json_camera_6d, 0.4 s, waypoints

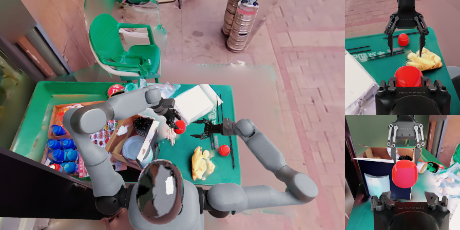R 114 81 1211, -86 3 51, 22 -87 44, 79. L 42 57 1192, 50 48 72, -21 87 -44, 54. Camera 1417, -1 -46 -89
{"right": {"position": [0.114, 0.081, 1.211], "rotation": [-0.456, -0.490, -0.743, 0.223, -0.871, 0.438], "gripper": 0.079}, "left": {"position": [0.042, 0.057, 1.192], "rotation": [0.840, -0.071, -0.537, -0.210, 0.872, -0.443], "gripper": 0.054}}

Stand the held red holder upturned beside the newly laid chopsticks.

{"right": {"position": [0.051, 0.076, 1.223], "rotation": [-0.456, -0.490, -0.742, 0.217, -0.871, 0.442], "gripper": 0.080}, "left": {"position": [0.042, 0.057, 1.192], "rotation": [0.840, -0.073, -0.538, -0.209, 0.871, -0.444], "gripper": 0.012}}
